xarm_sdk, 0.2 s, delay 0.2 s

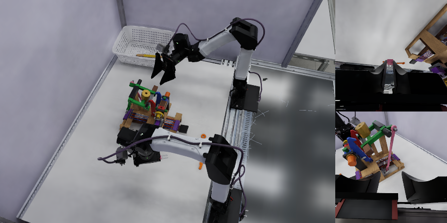R 406 -145 184, 52 85 -13, 84 -53 -12, 60. L 297 227 139, 9 -16 -98, 44 -88 18, 16. Camera 126 621 1074, 16 -55 -82, -96 -28 -1
right.set_servo_cartesian([406.3, -144.8, 184.3, -136.5, -80.0, 14.5])
right.set_gripper_position(607)
left.set_servo_cartesian([296.6, 227.1, 138.9, 169.7, -0.5, 26.8])
left.set_gripper_position(158)

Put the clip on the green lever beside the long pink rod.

right.set_servo_cartesian([406.2, -144.7, 184.1, -136.5, -79.9, 14.5])
right.set_gripper_position(602)
left.set_servo_cartesian([307.8, 227.7, 219.2, 161.8, -15.7, 9.9])
left.set_gripper_position(1)
